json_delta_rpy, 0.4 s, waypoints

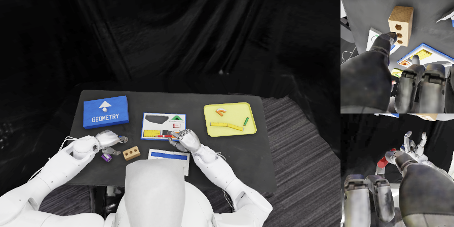R 428 -22 145, 41 85 -32, -58 -3 -81, 12, tips -40 -86 194, -40 -103 194, -22 -77 99, -3 -78 93, 16 -85 82. L 384 231 105, -1 -25 -97, 92 -39 9, 50, tips -53 64 200, -53 123 199, -28 75 100, -8 77 94, 9 86 86. Camera 78 -28 1154, 43 -1 -90, -1 -100 0

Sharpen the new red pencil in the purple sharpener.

{"right": {"position": {"x": 0.0, "y": -0.1, "z": 0.1}, "rotation": {"roll": 0.1, "pitch": 0.0, "yaw": -0.1}, "grip": 0.01, "thumb": {"thumb_x": -0.1, "thumb_y": 0.1, "thumb_z": 0.1}, "middle": {"middle_x": 0.0, "middle_y": -0.1, "middle_z": -0.1}}, "left": {"position": {"x": -17.5, "y": 60.9, "z": -20.8}, "rotation": {"roll": 24.4, "pitch": -8.2, "yaw": -12.2}, "grip": 0.54, "thumb": {"thumb_x": 0.3, "thumb_y": 0.7, "thumb_z": -0.1}, "index": {"index_x": 0.0, "index_y": -0.1, "index_z": 0.0}, "ring": {"ring_x": 0.1, "ring_y": -0.2, "ring_z": 0.2}, "little": {"little_x": 0.0, "little_y": 0.1, "little_z": -0.1}}}
